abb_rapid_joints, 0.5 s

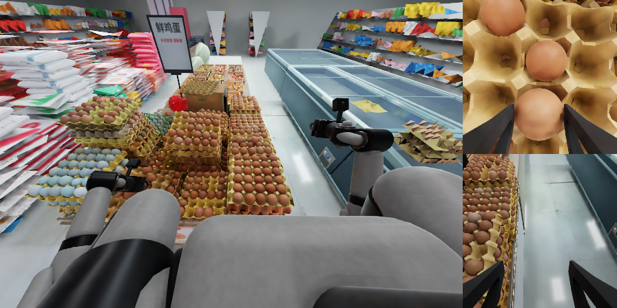R joints 7 21 27 -145 36 71 6, 546 -319 421, 91 -7 -41, -8 -100 0, 60. L joints 29 47 41 -119 19 65 -39, 392 494 175, 47 -1 -88, -2 -100 0, 45. Torso joints 700. Base. Camera 62 62 738, 70 0 -72, 1 -100 1
T_ROB_R: MoveAbsJ [7.1,20.5,27.3,-145.1,36.1,71.0,6.1], vmax, fine, tool0;
T_ROB_R: g_MoveTo 59.7;
T_ROB_L: MoveAbsJ [28.8,47.3,41.3,-118.9,19.2,65.0,-39.2], vmax, fine, tool0;
T_ROB_L: g_MoveTo 45.1;
Set_torso [700.0];
Set_base [0.0,0.0,0.0];

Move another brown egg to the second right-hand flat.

T_ROB_L: MoveAbsJ [26.6,49.6,46.6,-125.4,21.9,73.7,-41.5], vmax, fine, tool0;
T_ROB_L: g_MoveTo 40.0;
